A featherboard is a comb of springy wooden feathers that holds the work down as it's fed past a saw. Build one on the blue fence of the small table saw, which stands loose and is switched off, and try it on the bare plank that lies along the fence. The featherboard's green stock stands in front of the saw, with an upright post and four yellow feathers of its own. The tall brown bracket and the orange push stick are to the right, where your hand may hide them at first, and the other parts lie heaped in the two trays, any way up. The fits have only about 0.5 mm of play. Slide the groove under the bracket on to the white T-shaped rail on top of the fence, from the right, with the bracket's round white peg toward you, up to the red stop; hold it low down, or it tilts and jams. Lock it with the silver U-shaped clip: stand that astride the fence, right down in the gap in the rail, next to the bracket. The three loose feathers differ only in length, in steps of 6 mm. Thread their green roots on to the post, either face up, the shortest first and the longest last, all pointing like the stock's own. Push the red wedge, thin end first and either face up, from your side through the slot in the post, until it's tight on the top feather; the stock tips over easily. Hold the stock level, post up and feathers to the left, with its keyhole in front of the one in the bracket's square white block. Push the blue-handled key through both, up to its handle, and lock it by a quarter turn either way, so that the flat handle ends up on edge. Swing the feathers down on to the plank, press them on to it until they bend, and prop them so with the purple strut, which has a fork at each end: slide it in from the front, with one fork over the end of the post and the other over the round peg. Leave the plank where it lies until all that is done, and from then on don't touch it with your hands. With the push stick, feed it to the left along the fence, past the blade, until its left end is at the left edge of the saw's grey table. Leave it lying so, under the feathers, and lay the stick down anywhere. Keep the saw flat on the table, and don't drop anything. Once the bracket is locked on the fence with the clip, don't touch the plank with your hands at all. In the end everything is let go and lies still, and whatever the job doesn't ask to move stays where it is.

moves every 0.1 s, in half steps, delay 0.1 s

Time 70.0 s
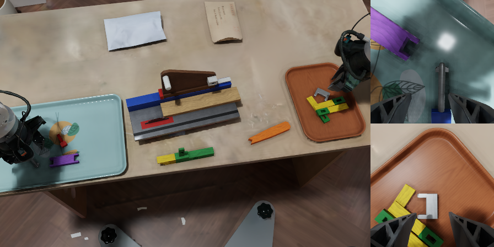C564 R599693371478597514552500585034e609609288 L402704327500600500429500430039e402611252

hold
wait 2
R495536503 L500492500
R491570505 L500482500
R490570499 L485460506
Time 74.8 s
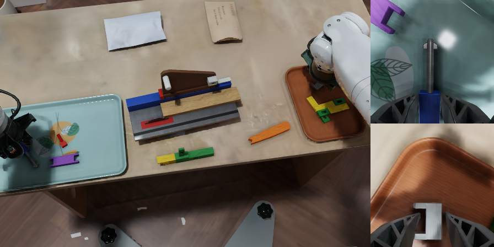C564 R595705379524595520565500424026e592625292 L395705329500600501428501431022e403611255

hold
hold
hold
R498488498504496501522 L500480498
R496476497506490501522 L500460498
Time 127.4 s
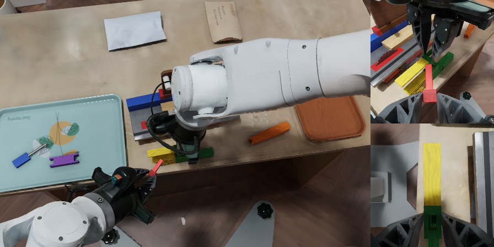C564 R498687324482598496483500598017e571581307 L481676304548565559578499438014e393601222

R500512500e486494500
R504510503
R501510504
R500508500
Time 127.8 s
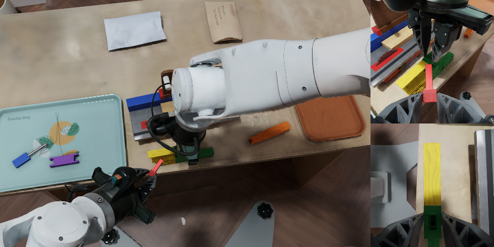C564 R498689324482598497483500598017e570581307 L481676304548565559578499438014e393601222

R500506500
R500504500
R500504500
R500504500
R500504498
hold
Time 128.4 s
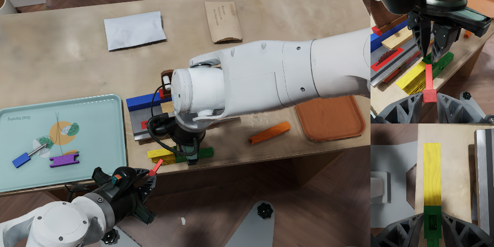C564 R498690324482598497482500598017e570581307 L481676304548565559578499438014e393601222

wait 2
R500512500500498498490
R500522500501498496490
R500530498
R500532500501500496490
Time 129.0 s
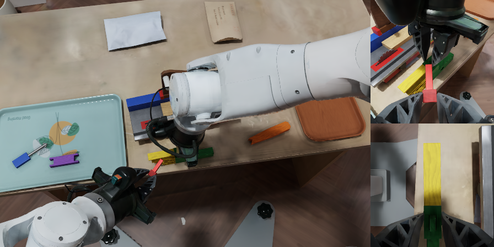C564 R497694324484599497481500598017e568583308 L481676304548565559578499438014e393601222

R502520500
R502506500
R502500502500500500514
R502500502500500500514
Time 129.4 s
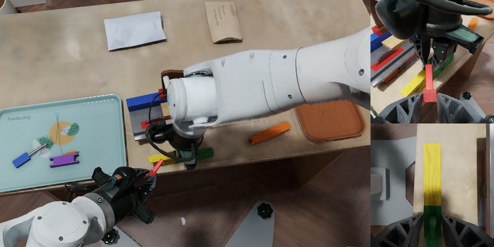C564 R497696324485599497481500598019e566585308 L481676304548565559578499438014e393601222

R502500500500500500511
hold
hold
hold
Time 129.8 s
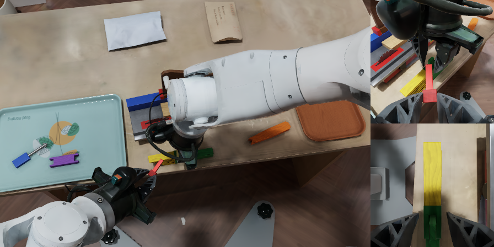C564 R498696324485599497481500598029e567584308 L481676304548565559578499438014e393601222

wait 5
R514484504
R529468506
R547482513497502524500
R559504512492502545500
R577532511486504557500
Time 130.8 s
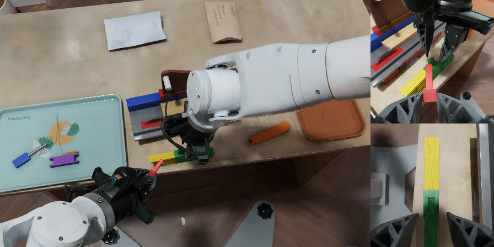C564 R503692326472596495480499598029e578583306 L481676304548565559578499438014e393601222

R572544504485502566500
R568546506486506555500
R555540508488506541500
R525522506495502520500
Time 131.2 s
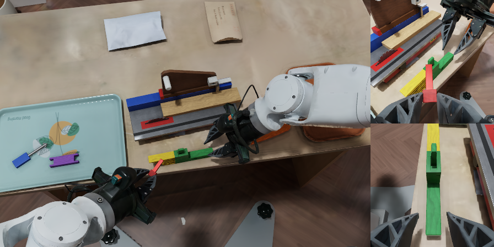C564 R516699327434574487481500598029e599593298 L481676304548565559578499438014e393601222

R511512506e509518491
R496498501e505510495
R496498499
hold
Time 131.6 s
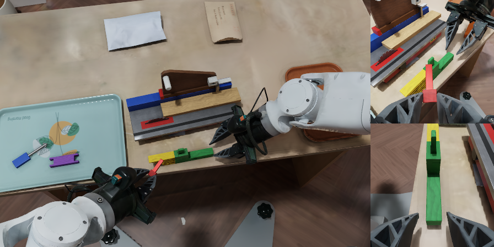C564 R518701327431571487482500598029e601598296 L481676304548565559578499438014e393602222

hold
hold
R490508501498498502500 L516512504489486492490
R482516499498496500500 L529524510478472485490
R480520499 L540536516475464488490
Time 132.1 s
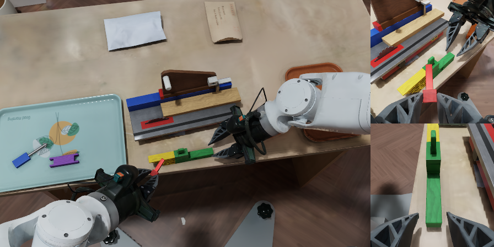C564 R517702327431571486481501598029e600599297 L484677304546566559583492444014e394606225

R480520497 L544542520473456494490
R488512498 L550540517475456503490
R494504499 L544538518482458514490
R497498504500500502470 L544534514484460516490
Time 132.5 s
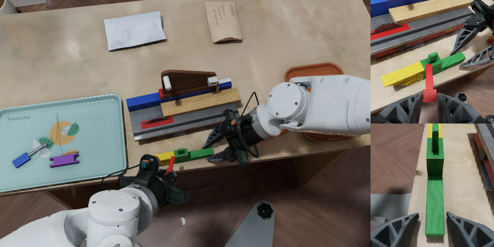C564 R514705327431571485480501598029e597601298 L492686308523578558597487480014e407628239

R497498504500500502470 L542534514484462516490
R498500502500500500483 L535530513486468516490e606576547
R498500500502500500483 L529526512488470516490e574498603
R498500500502500500483 L518518505493484509490
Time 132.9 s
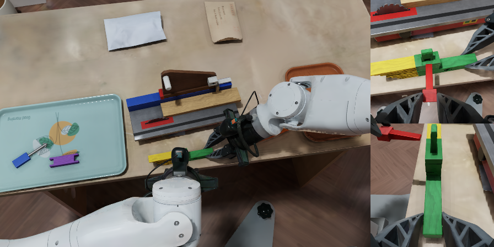C564 R514705327431571485480501598018e597601298 L501693309500587550600495508014e424641252

L493496519505500509490e506484529
L493502505e501508492
L496504501
hold
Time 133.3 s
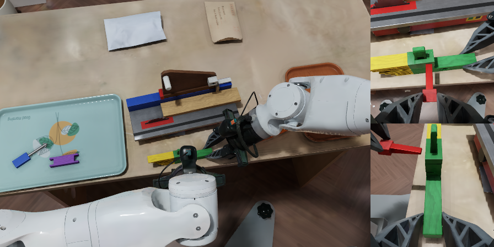C564 R514705327431571485480501598018e597601298 L501693311498585552600498507014e426638261

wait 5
L495500503502494502490
L489500508502490502490
L490494515503496505490
L495498509e500470528
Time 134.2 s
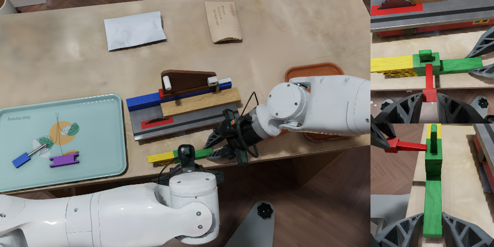C564 R514705327431571485480501598018e597601298 L499693312494585552599499512014e426634266

L497500510e501474524
L496498512
L499500506
hold
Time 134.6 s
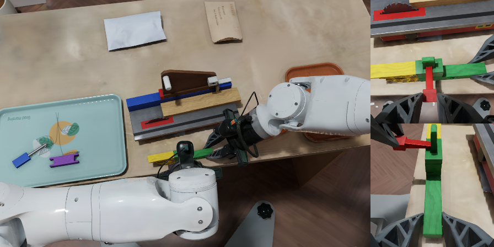C564 R514705327431571485480501598018e597601298 L498693314493585553599500512014e426630269

hold
hold
L499500508498496500490
L499500520496494499490
L497500524
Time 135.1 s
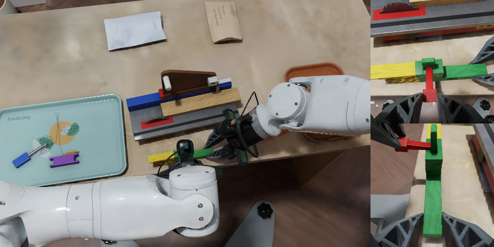C564 R514705327431571486480501598018e597601298 L498693315493585552599500513014e426629270

L497500520e503478521
L498500514e503472523
L496500516
L497500510
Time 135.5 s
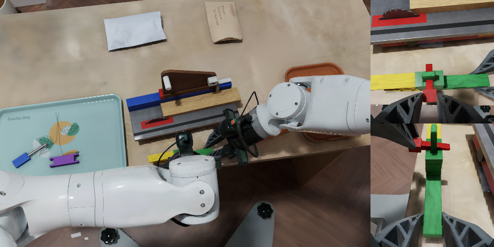C564 R514705327431571486480500598018e597601298 L498693318493586551599500514014e427626273

L497500506
L497500504
L497500504
L497500504
L497500504
L497500504
L497500504
L497500504
L497500504
L497500504
L497500504
L497500504
L497500504502498502514
L497500504502498502514
L497500504500500500510
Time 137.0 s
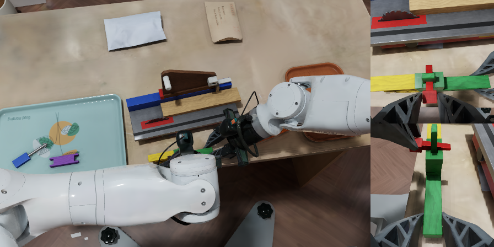C564 R513705325431570484479502598018e597601298 L497693320491585551599501515026e427626273

R504500515
R504500515
R503500510 L502498498
R501500506 L503478496
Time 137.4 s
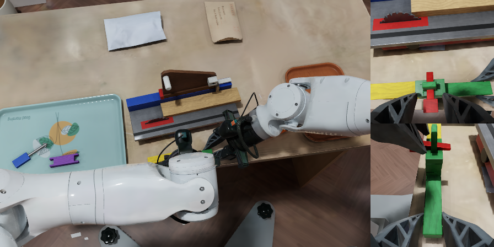C564 R514705326431571485480501598018e597601298 L497693320492586551599501515026e426625273

R501500504 L503456494
L462462497504512499512
L417482498507524497512e400440448
L383500496504528499506e379430410
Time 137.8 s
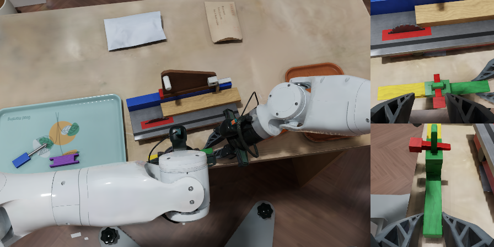C564 R514705327431571485480501598018e597601298 L489688319497585553600499507037e417619267

L378504495506530499500
L372512492504530499500
L372514490504530501500
L370512494506530501500
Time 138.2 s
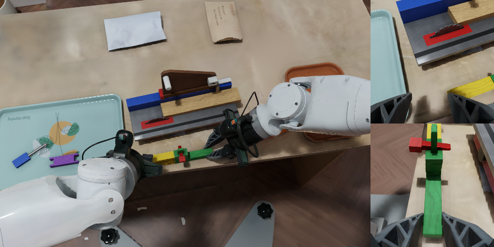C564 R514705327431571485480501598018e597601298 L465689319513582556598498481038e398605244

L365514495504528499500
L359516496504526501500
L359516498504528501500
L359516498504528501500
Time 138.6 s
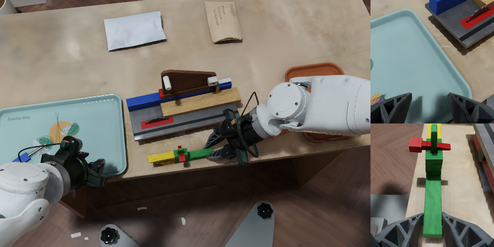C564 R514705327431571485480501598018e597601298 L440691318529579554590497457038e393597226

L357514500506526501500
L359516498506526501500
L357516498504528501500
L359516498504528501500
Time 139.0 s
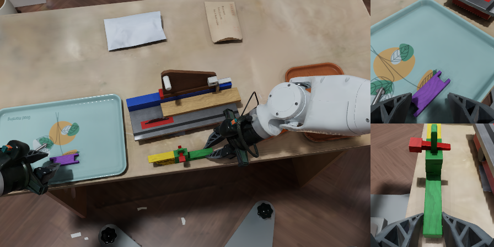C564 R514705327431571485480501598018e597601298 L417693318541576551580498439038e393595223

L359516500506526501500
L381516495504522503500e511544554
L402514496502516502500e515550551
L446510498500506500500
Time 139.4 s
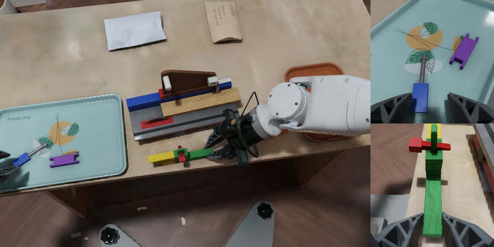C564 R514705327431571485480501598018e597601298 L394695318551574544565500424038e394601232

L476506499
L496500497
hold
hold
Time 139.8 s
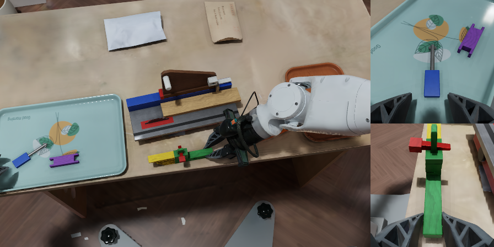C564 R514705327431571485480501598018e598601298 L389696318551574543564500424038e395605236

R500480500 L518526513500502498500
R500462502 L537550527
R511446534 L537548525
R523438566500498502490 L520534513
R535438598502498500490 L505516507
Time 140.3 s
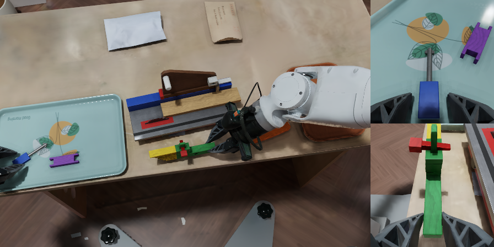C564 R516697331431571484479502598018e598597298 L395704322553573543563499423038e397609241

R536442604502496500490 L500506502
R533444608 L496500499502498500462
R535444608504498501490e459518518 L498500500502500500462
R528456587e457524516 L500500498500500500478
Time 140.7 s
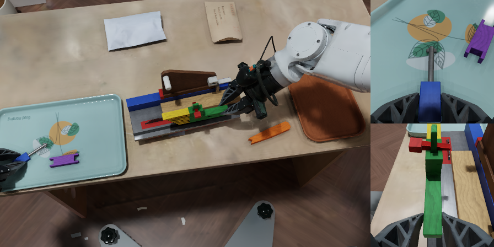C564 R524685351432571482476502597018e593596301 L395705323552573544564500423022e398610242

R519468567502500502490 L502502498500500500480
R508486531 L500500500500500500480
R501498510 L502500498500500500480
R499502496
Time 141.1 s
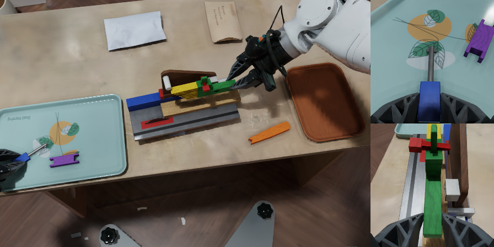C564 R528680362432571483476501597018e586599304 L395705323552573544564500423022e397610242

hold
hold
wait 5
R497498506 L500480500
R495498509 L502458500
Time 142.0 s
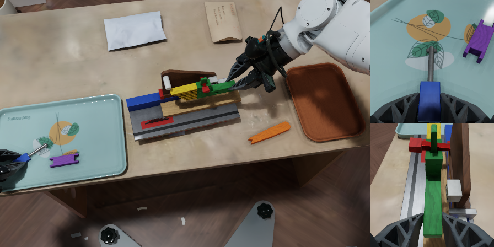C564 R528680362432571482476501597018e586599304 L395704322552574543564500423022e396607239

R495498507 L538446501493492505490
L579444501484482512490
L619444499482482512490
L634448497480480513490
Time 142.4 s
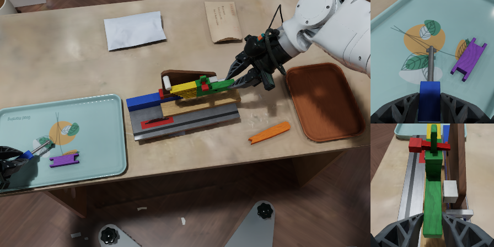C564 R527680363432571482476501597018e585600304 L403696321541581541573498431022e393600231

L638452495478478515490
L636452495478478515490
L634452495478478515490
L634454497480480515490
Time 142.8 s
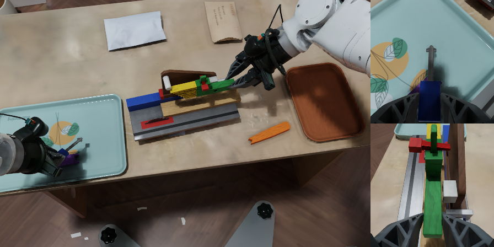C564 R527680363432571482476501597018e585600304 L432687319520593530587497451022e393598232

L633458501484480514490
L631464500484476512490e532528603
L643470502490472511490e544524619
L654470508494470511490e562520636
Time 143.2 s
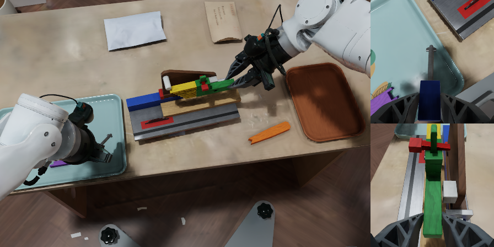C564 R527680363432571482476501597018e585600304 L450681320511596525593499463022e397602245

L660478511503466510490e575524638
L655486516513468508490e589528628
L640498524524476501490
L622506535531474498490
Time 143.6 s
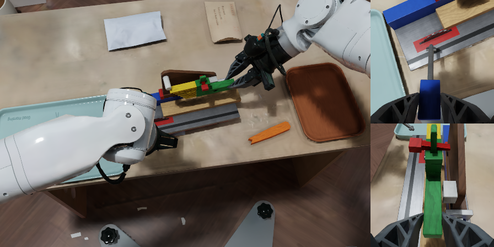C564 R527680363432571482476501597018e585600304 L480677324499594533599506487022e412607268

L623512534531472496490
L620512535531472498490
L618512535531472498490e636518564
L618512537533470499490e652474566
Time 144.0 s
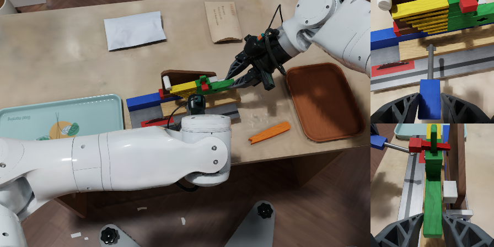C564 R527680363432571482476501597018e585600304 L505678332492583554600504509022e435615283

L592508535528476502490
L570502534524482503490
L531502523512488502490
L507500511
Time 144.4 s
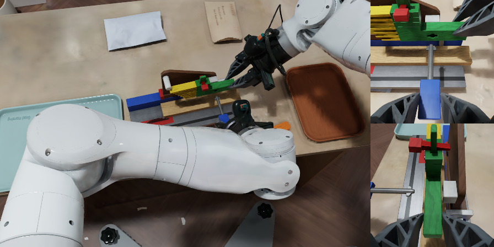C564 R527680363432571482476501597018e585600304 L524680337483573566597500524022e459611292

L493500507
L495500505
L497500506
hold
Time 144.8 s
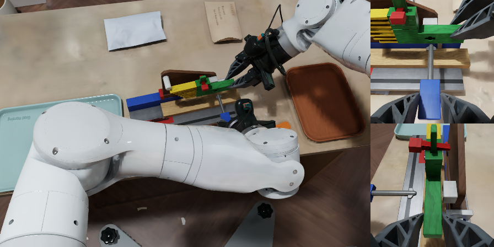C564 R527680363432571482476501597018e585600304 L524680338482572567597501525022e461610292

hold
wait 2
L497496504496500497490
L495492509494500497490
L492492511e497466508
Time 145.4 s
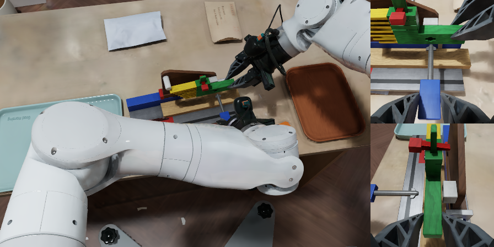C564 R527680363432571482476501597018e585600304 L524679339482574565597500526022e461609292

L497498510e505460511
L496496514
L494498511
L497500510e505472505
